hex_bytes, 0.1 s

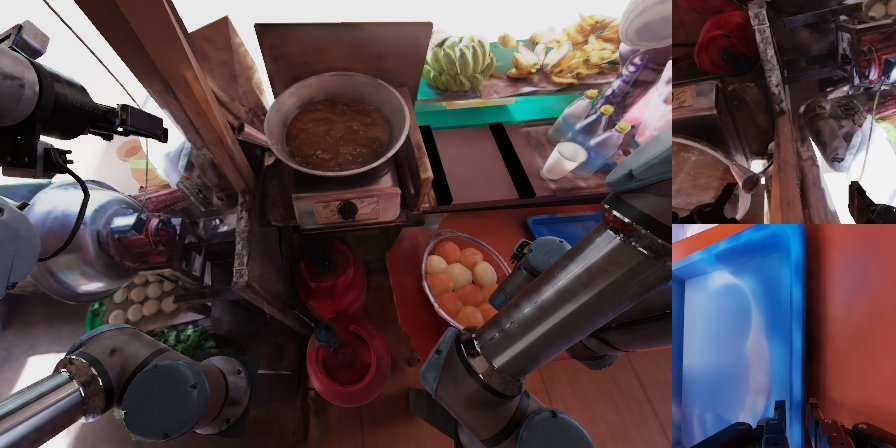R 580 802 246, 59 80 12, -78 60 -17, 20. L -334 329 341, 4 87 49, -99 -1 10, 87. Camera 843, -4 89 46, 100 5 0

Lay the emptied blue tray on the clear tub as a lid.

7FE7FE80D800800800C3E800800800800800800000
